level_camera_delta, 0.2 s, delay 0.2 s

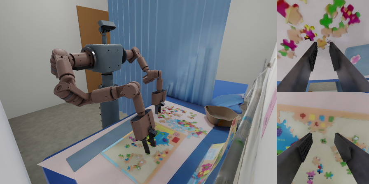R 61 507 554, 25 95 -17, -56 0 -83, 50. L 166 548 1009, 0 100 -1, -73 -1 -69, 27. Camera 557, 0 34 94, 100 0 0

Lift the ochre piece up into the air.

R500500500500500500501 L495498508500500500497
